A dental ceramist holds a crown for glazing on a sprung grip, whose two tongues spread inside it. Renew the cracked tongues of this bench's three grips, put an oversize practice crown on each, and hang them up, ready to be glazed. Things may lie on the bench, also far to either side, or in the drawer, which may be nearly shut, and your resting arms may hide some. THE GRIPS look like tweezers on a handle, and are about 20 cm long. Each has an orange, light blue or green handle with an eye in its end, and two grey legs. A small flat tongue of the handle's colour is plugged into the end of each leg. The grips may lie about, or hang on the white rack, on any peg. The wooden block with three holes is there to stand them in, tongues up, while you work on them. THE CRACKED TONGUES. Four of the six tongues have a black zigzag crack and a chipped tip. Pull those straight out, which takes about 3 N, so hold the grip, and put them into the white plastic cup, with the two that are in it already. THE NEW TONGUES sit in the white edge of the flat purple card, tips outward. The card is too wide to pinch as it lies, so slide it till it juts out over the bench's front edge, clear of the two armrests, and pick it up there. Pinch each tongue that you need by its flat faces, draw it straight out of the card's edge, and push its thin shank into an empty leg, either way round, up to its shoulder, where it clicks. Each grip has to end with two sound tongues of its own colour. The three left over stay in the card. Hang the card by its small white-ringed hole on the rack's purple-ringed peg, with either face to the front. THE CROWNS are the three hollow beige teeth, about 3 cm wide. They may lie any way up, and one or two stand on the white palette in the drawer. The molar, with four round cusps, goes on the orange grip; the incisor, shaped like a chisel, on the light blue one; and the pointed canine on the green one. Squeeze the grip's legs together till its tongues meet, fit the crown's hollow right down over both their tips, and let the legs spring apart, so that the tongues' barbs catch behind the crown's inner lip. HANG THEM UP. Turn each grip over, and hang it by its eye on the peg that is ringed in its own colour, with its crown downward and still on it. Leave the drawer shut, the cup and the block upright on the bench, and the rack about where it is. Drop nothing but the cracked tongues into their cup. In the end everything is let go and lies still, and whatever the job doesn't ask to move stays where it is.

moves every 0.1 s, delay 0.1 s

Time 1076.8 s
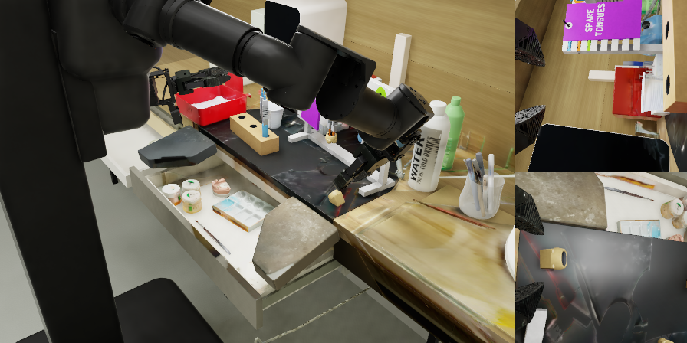C531 R554668509467586538578502563056e517569440 L480631620597488520481505598048e343602601

hold
R496510504501500499500
R493517508
R490519509
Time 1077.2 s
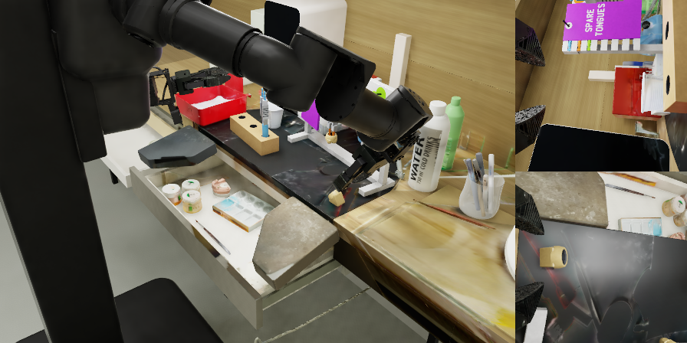C531 R553671511468586539578501563056e517569441 L480631620597488520481505598048e343602601

R494511505
R496509503
R498510503
R496511504
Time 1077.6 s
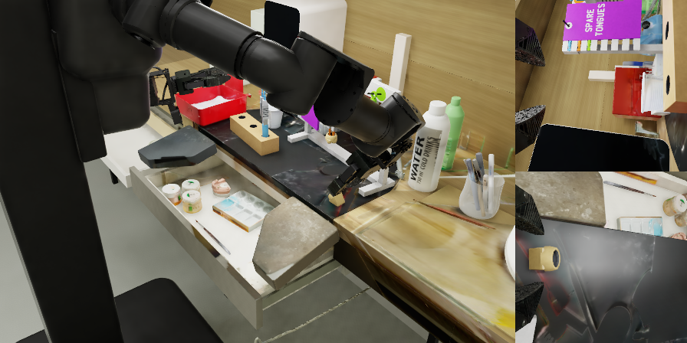C531 R551676513467586539578501563056e517572443 L480631620597488520481505598048e343602601

R497509504
R497508503
R498507503
R497507503
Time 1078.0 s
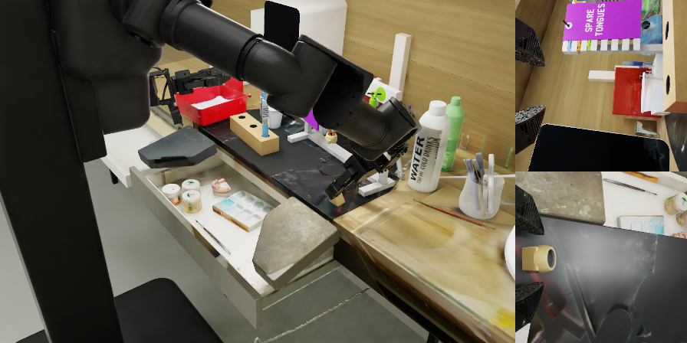C531 R550679514467586539578501563056e518574444 L480631620597488520481505598048e343602601

R498507503
R499505501500500500460
R500502500501500500460
R500500500501500499460
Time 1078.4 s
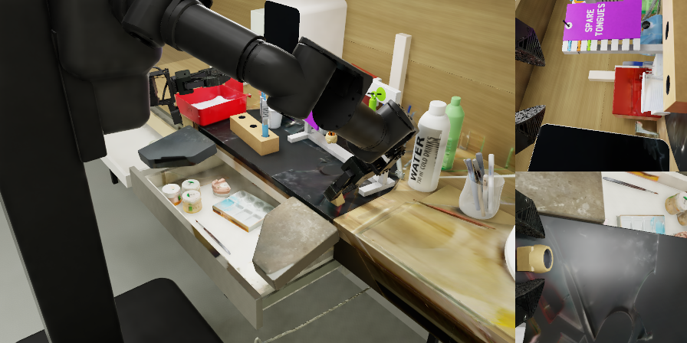C531 R549680515467586539578501563032e518574445 L480631620597488520481505598048e343602601

R500501500500500500469
R500500499500500500469
R500500499500500500469
hold
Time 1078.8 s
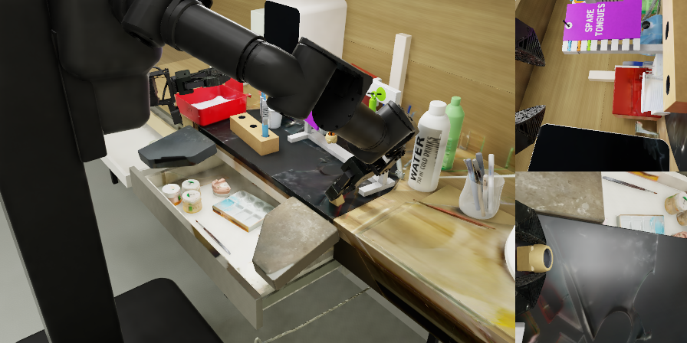C531 R549680515467586539578501563033e518574444 L480631620597488520481505598048e343603600

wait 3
R502487497 L490488483498499493500
R504473494 L479475467495497485500
R504474500502499495490 L477481462491498485500
R500482507503497492490 L481488467490499487500
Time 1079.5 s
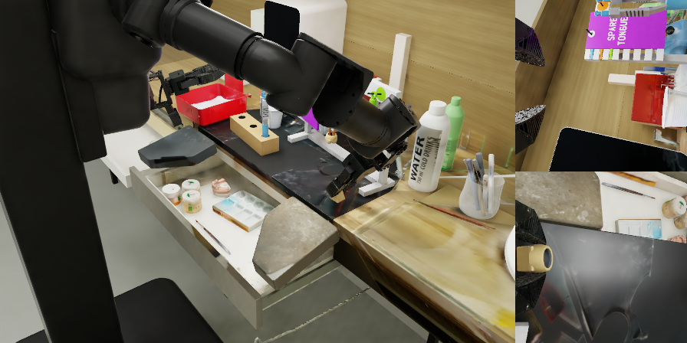C531 R550674514469586540577498563033e517571441 L474623610594474523480514597048e342605593

R494490507502497494490 L487493477493500490500
R492491511503496491490 L489496477491502490500
R489490516504494487490 L489495476488503488500
R484488519504492487490 L491497474486505487500
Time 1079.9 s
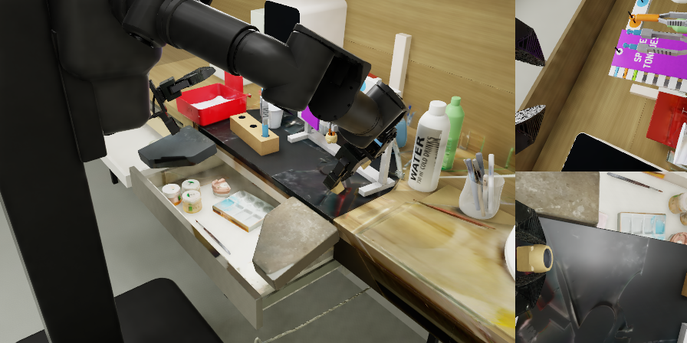C531 R546670519481589542570483569033e514566435 L467619599588460526487532594048e344610584

R485488518503492486490 L493499476485507488500
R485488519503492486490 L496502478485508489500
R484487520503492486490 L498503479485508490500e513510493
R485487520502492486490 L500504481485509491500e512509494
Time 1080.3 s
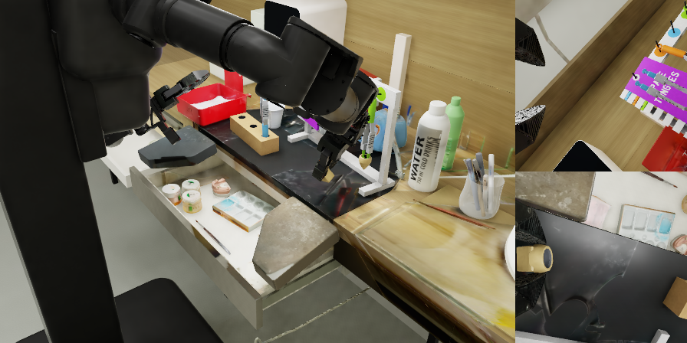C531 R540666526495590544557467575033e512563431 L465620591584452526504553585048e349614581

R485487520502492486490 L500505483485509491500
R485486521502493486490 L502506485485510492500
R484485520502493486490 L504506485485511492500
R483485521502492486490 L504505486485511493500e503502496
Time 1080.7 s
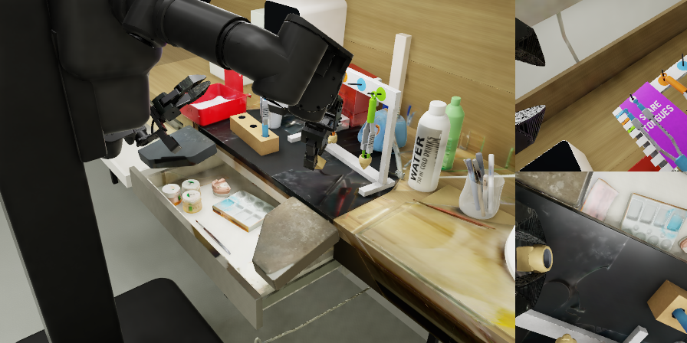C531 R536660534510588546540454579033e512562430 L466623586581448525522568570048e352616581

R483486520501492487490 L505505488484511493500e500501494
R483485521501492487490 L504507493483509494500
R482484522500492486490 L505507493484509495500
R482483522500493486490 L507507493484510495500
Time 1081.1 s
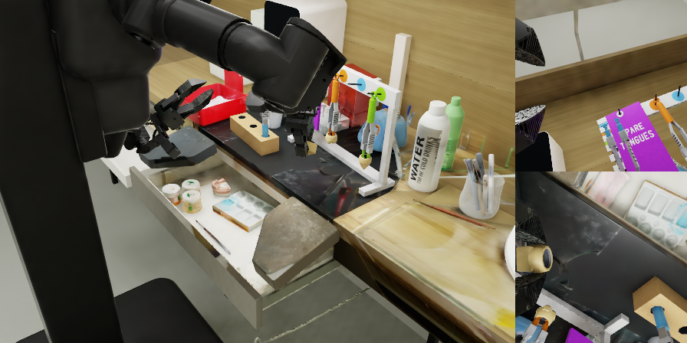C531 R532655540523585548523447582033e512564432 L467626583581447526535579551048e353616581

R480483524501493487490 L507508494484511495500
R481483524501493487490 L507508496484511496500
R482483524500493487490 L508507496484510497500
R482482524500493487490 L509507497484510497500
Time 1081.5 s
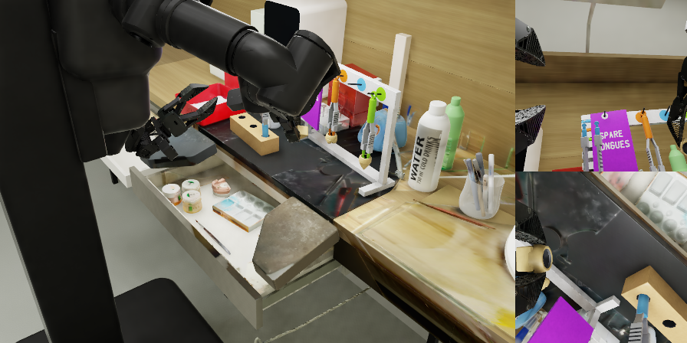C531 R526646550537577552501444583033e514571438 L470630581582449527546586521048e353616584

R483481524501493487490e503523518 L509507497484510497500
R483481524502493486490e502523518 L509508498484510497500
R484483523502493486490 L509507498484510497500
R484485523501493487490 L510508499484509498500
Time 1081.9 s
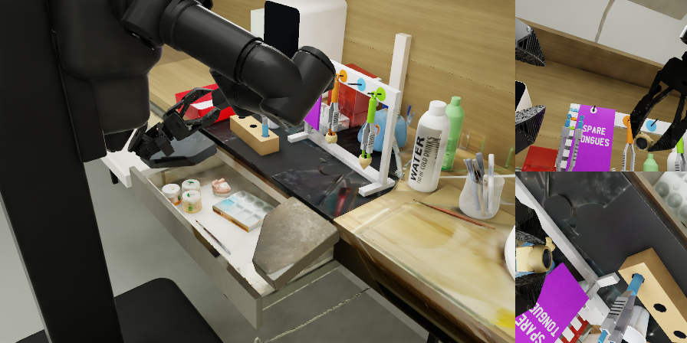C531 R521638558547567557483443581033e516578444 L473634580584452527551586496048e354616587

R486483523501494486490 L510508499483509498500
R487483523502494486490 L510508499483509498500
R488485522503493486490 L511508500483509499500
R490487520502493486490 L511507500483509500500
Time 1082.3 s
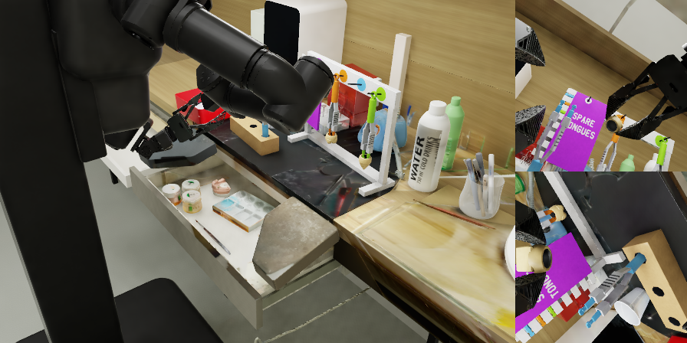C531 R516630568555553565462447576033e517584453 L478638580587458528550579465048e357616590

R490489518501493486490 L511507500483508500500
R490489518502493486490 L511507501483508500500
R492490517502493485490 L512507501482508500500
R492492515502494485490 L511506502482507500500
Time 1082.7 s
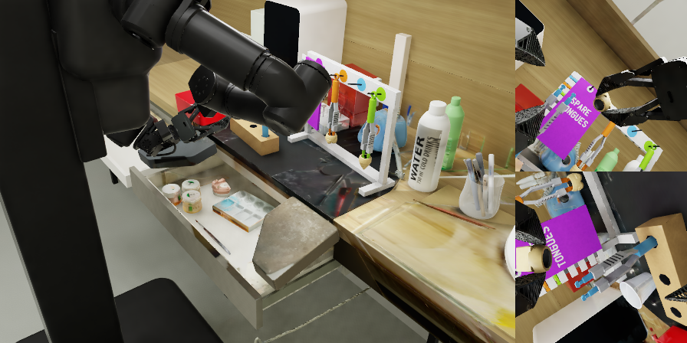C531 R513625574558540571446454570033e517587457 L482641580589465528545568443048e358616593

R493493514502494485490 L511506501483507500500
R493496513501494486490 L511506501483506501500
R493497512501493486490e496507504 L512506502482506502500
R494497512501493485490e496507503 L512504501481506501500
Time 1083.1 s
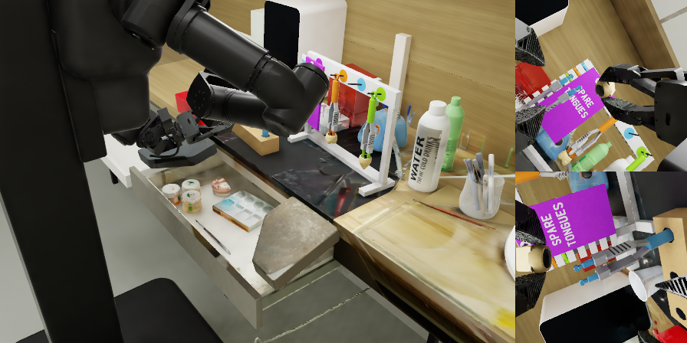C531 R510622579558525578430465563033e516590460 L486644580592474528538551422048e360616595

R495499510501495485490 L511503502482505501500
R495499510502495485490 L511503502482504502500
R494500510501495485490 L511502502482504502500
R497502506500497491490 L507500501489502501500
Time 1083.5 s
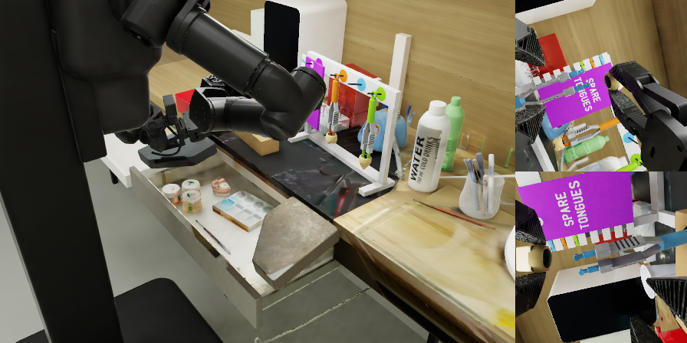C531 R508622583555510583419481556033e515592462 L490646581595484527531527409048e361617596

R497501505501497493490 L506499502491501501500e498501496
R497499506501497490490 L507501502488502502500
R498501506501498490490 L507500503488502501500
R498501506501498490490 L507500502488501502500
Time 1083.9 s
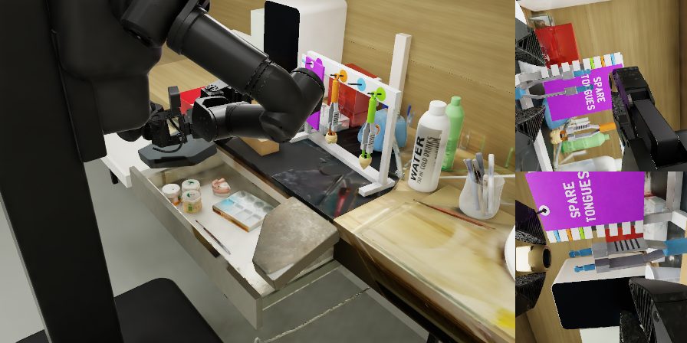C531 R506621585553503585416490553033e515593463 L493646582596490527528515405048e361617595

R498502505501497489490 L507500502487501502500
R497502505501497490490 L507498502488501502500
R499502503500499495490 L504499502494501501500
R499500502 L501498501
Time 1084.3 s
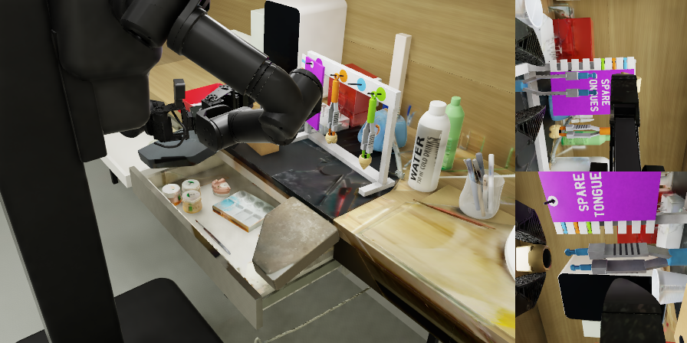C531 R505622587550495586414500550033e515594465 L495647582596497526526501403048e361616596

hold
hold
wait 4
L510499504499499501500
L517499506499498502500
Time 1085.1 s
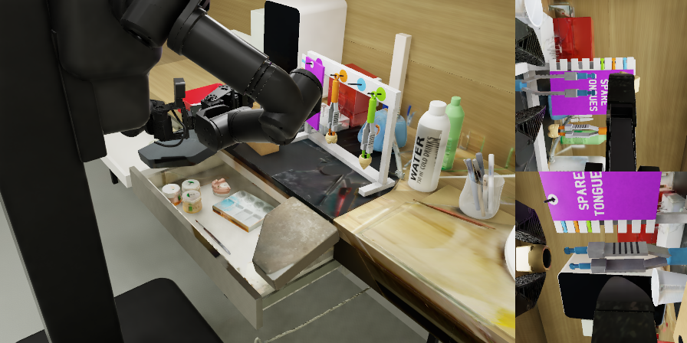C531 R505622587550495586414500550033e515594465 L497647583596499527527501404048e362617596

L519494505499498501500
L512496502
R500503500499500500490 L510497502
R500504501498500500490 L510499502
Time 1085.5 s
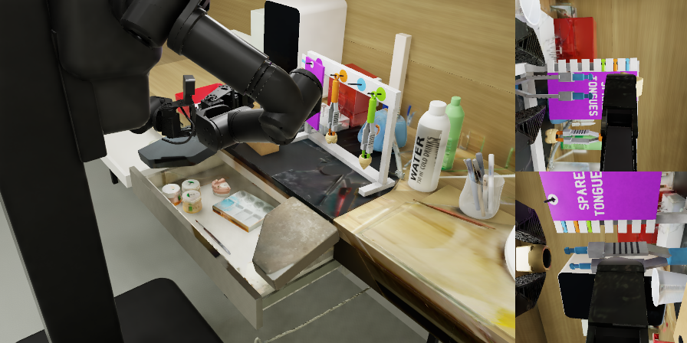C531 R505622587551496586414501551033e515594465 L502646585596500528528500404048e365618595

R500504501497500500490 L510499503
R499503501 L508499502
R500503500498500500490 L508499502
R500505500497500500490 L508499502
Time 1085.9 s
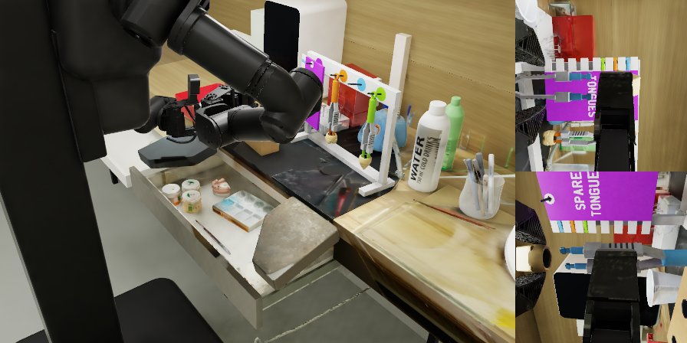C531 R505624587551499586414502551033e515593465 L505646585596500528528500404048e367619595

R500503500 L508499502
R500502499 L505500501
R500502499 L503500500500500500460
L501500500500500501460
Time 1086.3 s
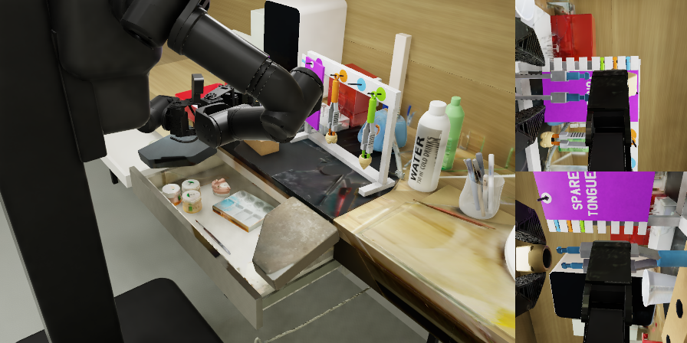C531 R505624587551500586414503551033e515593465 L507646586596500528528500404031e368619595

L501499500499500500461
L500500501500500500479
L500500500500500500479
L500500500500500500479
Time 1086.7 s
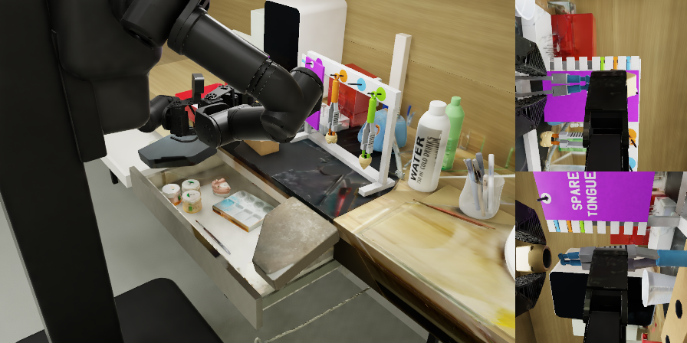C531 R505625587551500586414503551033e515593465 L507646586596500528528500404023e368619595

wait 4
R501504503497500501490
R502508505495501501490
R502503505497501500490
R501501503
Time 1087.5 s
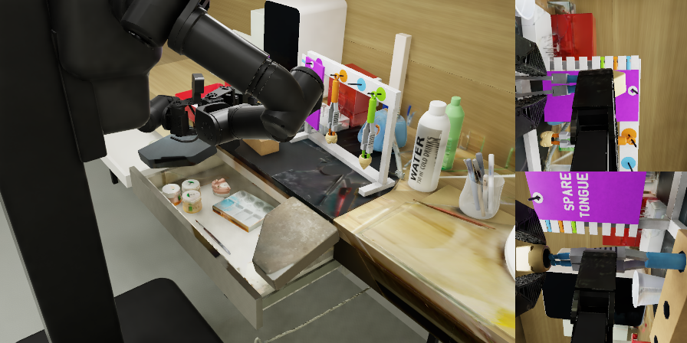C531 R506628588551505586414505551033e515593466 L507646586596500528528500404023e368619595

R501503501
R501505501
R499506501
R499507501
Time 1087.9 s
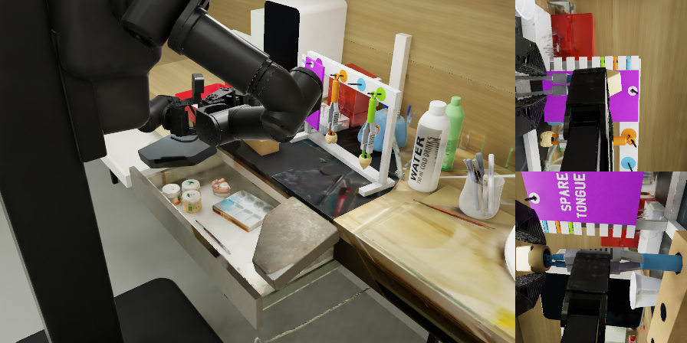C531 R506630588552504585414505552033e515594467 L507646586596500528528500404023e368619595

R499507500
R499504500
R498502501
R498502501
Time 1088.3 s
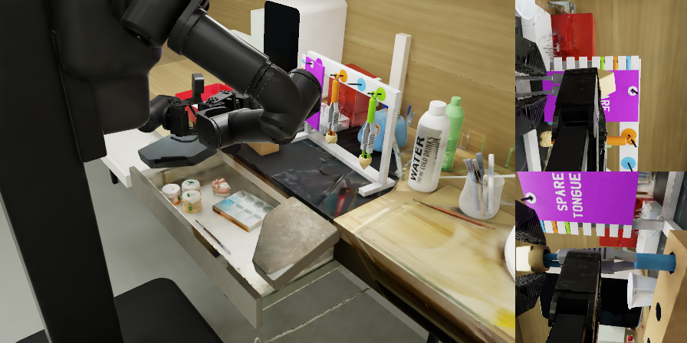C531 R506630588552504586414505551033e514595467 L507646586596500528528500404023e368619595

R499502500
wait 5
L500500500500500500516
L500500500500500500516
L500500500500500500513
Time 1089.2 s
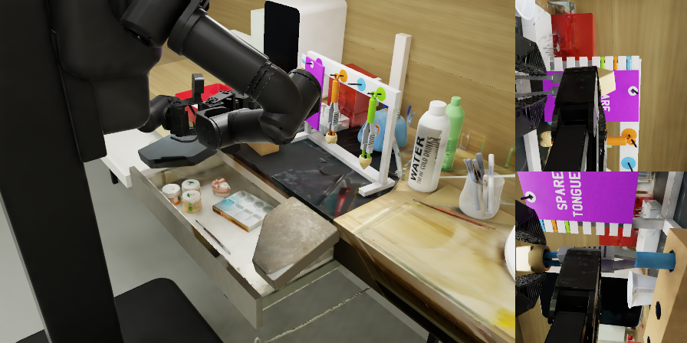C531 R506631588551504586414504551033e514595467 L507646586596500528528500404033e368619595

L500500499500500500505
L500500499
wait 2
R500501500499500500517
R500501500499500500517
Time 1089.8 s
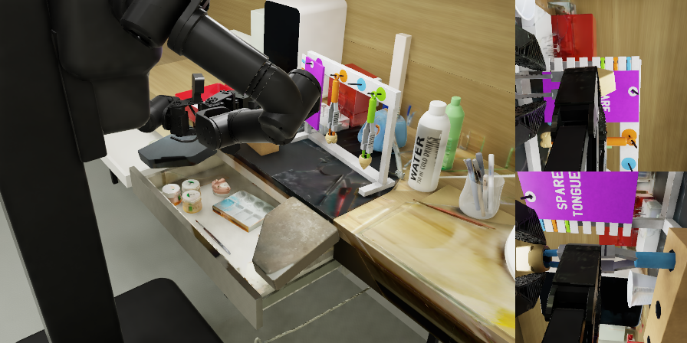C531 R506632588551505586414505551038e514595467 L507646586596500528528500404037e368619595

R501500500500500500515
R501494502502499500506
R500495501
R501496501
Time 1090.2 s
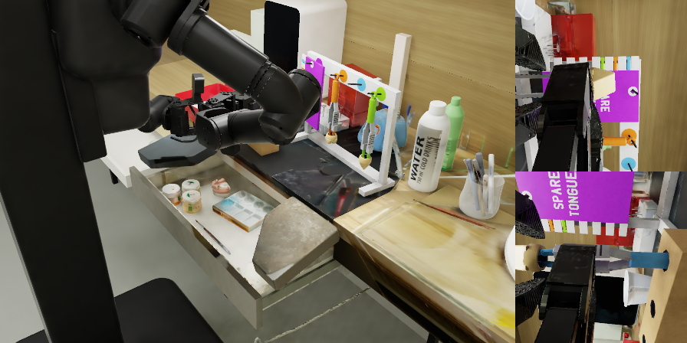C531 R506632588551505586414505551048e514595467 L507646586596500528528500404037e368619595

R500497501
R500498501
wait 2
R493498489 L499506500500496498500
R487496479 L498512499501494496500
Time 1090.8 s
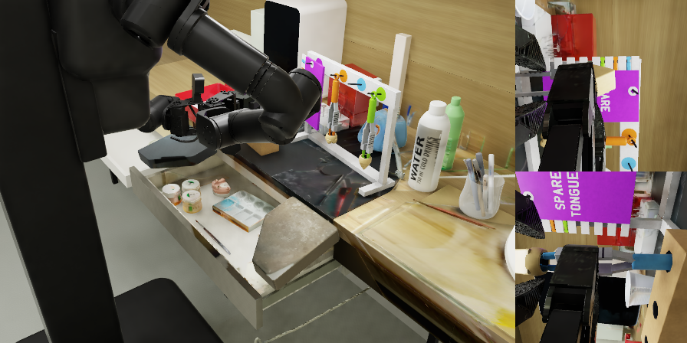C531 R505630587551504586414504551048e514594465 L507646587595498530530500405037e369620593

R486500476 L497517497500494496500
R488502480 L497515499500495497500
R491501485 L498511498500496498500
R495502491 L498511499501495498500
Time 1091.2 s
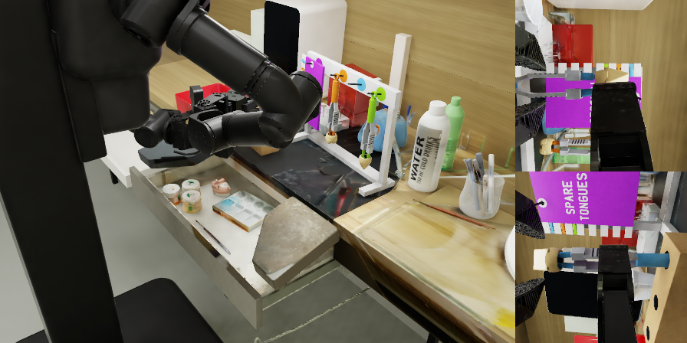C531 R501629580551504586414504551048e514593461 L506651586592493537537498407037e373623586

R499502496 L499511499501495497500
R500502498 L499511499500496497500
R499502499 L500509500500496498500
R499502499 L500508500501496498500
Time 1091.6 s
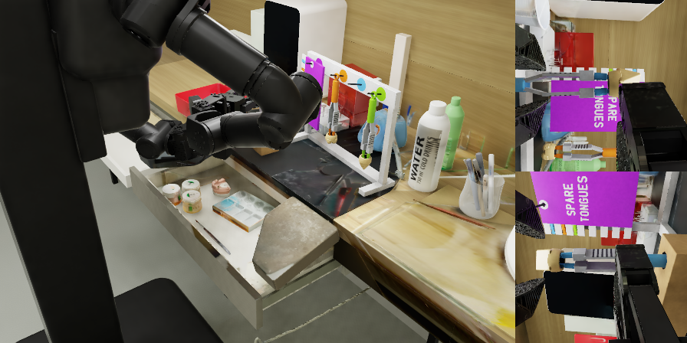C531 R501629579551505586414504551048e514593460 L505655585589489543543497410037e378625581

R499502499 L500507500501497498500
L499508501500497498500
L500505501
L501502501e507500504
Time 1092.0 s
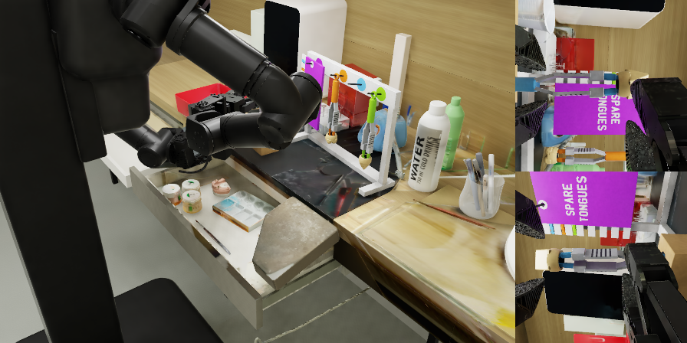C531 R500629579551505586414504551048e514593460 L504657584587486547547496412037e382626578

L500500502e505500507
hold
hold
L500501502
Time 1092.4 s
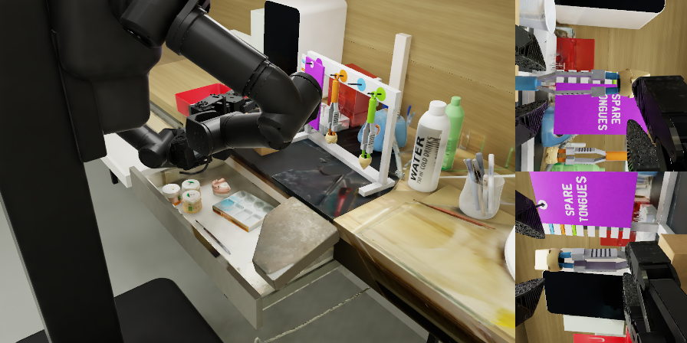C531 R500629579551505586414504551048e514593460 L505657584587486547547496412037e383626579

L500500503
L500500502
hold
hold
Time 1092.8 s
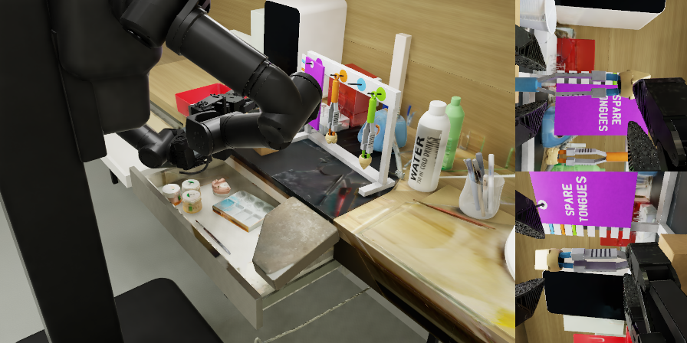C531 R500629579551505586414504551048e514593460 L505657585587486547547497412037e384626579

hold
L502502501502500498500
L504505502503500497500
L506506502504500497500
L506505502504500497500
L505505502503500497500
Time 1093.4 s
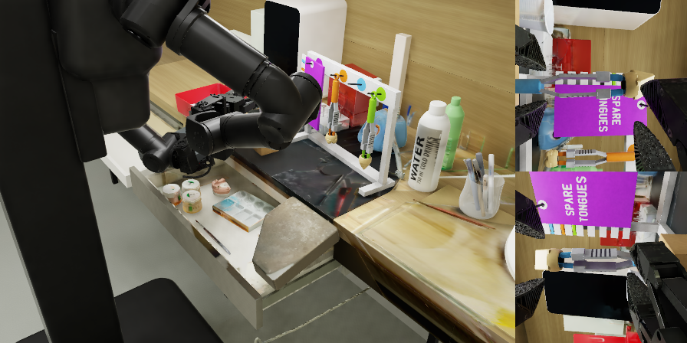C531 R500629579551505586414504551048e514593460 L506659586586480546547498412037e390626578

L505505502503500498500e526498501
L504504501502500499464e517499503
L504500498501501499464
L501500497500501500473
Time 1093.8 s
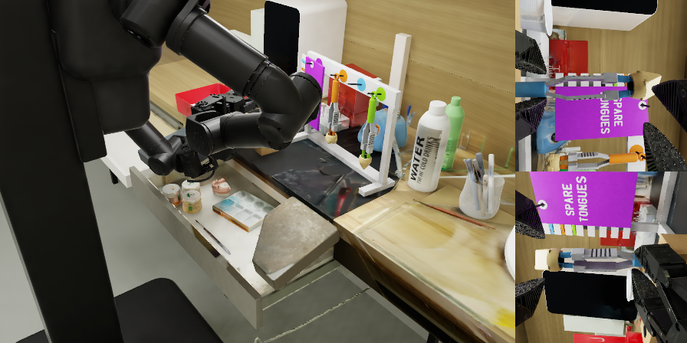C531 R500629579551505586414504551048e514593460 L507660587586477546547499412018e396626578

L500500498500500500484
L500500498500500500483
L500500497500500500483
L500500498
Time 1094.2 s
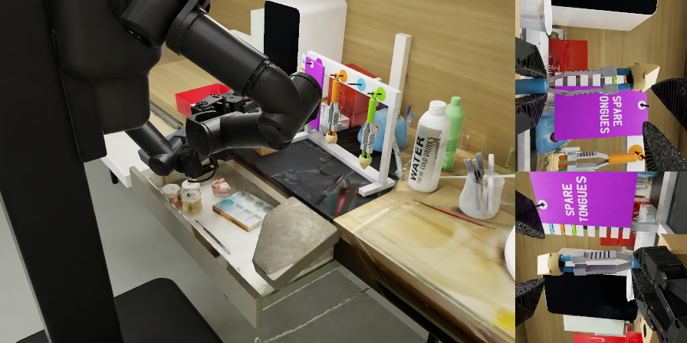C531 R500629579551505586414504551048e513593460 L507660587585477546548499412018e397626578

L500500498
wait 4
R496506495501500508500
R491512490501499515500
R488517487501499519500
R488516486502499519500
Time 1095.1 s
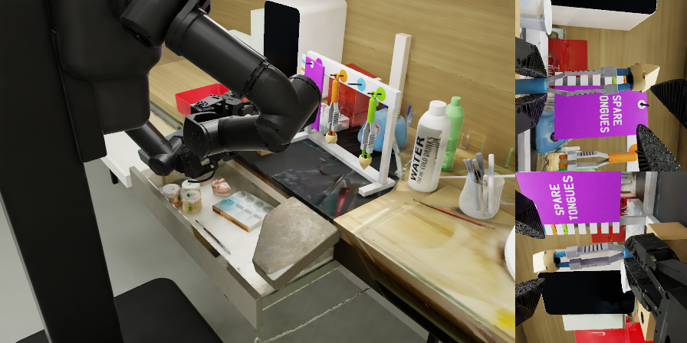C531 R498633576549512586414488550048e512594458 L507660587585477546548500412018e397626578

R487516486502500519500
R488517485502501519500 Le503499508
R486516485503501520500 Le503499509
R486517485502501519500
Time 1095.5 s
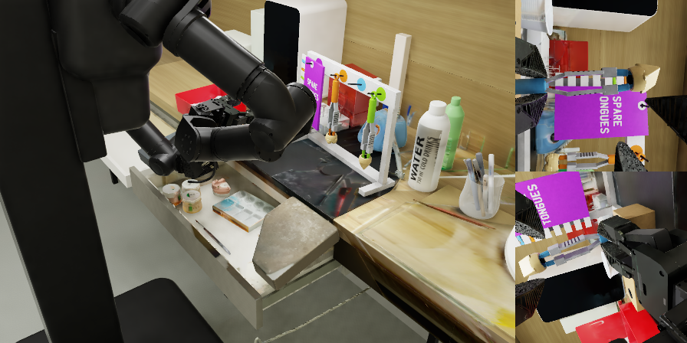C531 R492639571544522587421463549048e509595453 L507660586586477546547499412018e397626578

R486517484502501519500
R486516484503502519500
R486516484503503519495
R485517484503502519495
